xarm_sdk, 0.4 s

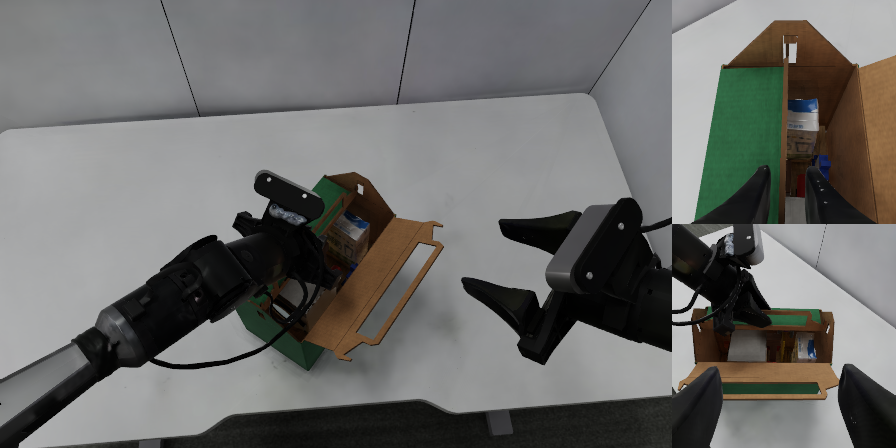R 191 -168 404, 57 65 -51, 78 -63 6, 60. L 306 3 224, 52 -41 -75, -61 -79 1, 17. Camera 12 -15 845, 45 -2 -89, -5 -100 0
right.set_servo_cartesian([191.3, -167.7, 404.1, 172.9, -59.4, 57.2])
right.set_gripper_position(514)
left.set_servo_cartesian([305.8, 2.7, 224.5, 179.4, -41.5, -37.1])
left.set_gripper_position(143)

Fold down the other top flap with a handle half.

right.set_servo_cartesian([191.3, -167.7, 404.1, 172.8, -59.3, 57.2])
left.set_servo_cartesian([304.1, -3.7, 257.2, 180.4, -42.2, -38.7])
left.set_gripper_position(150)
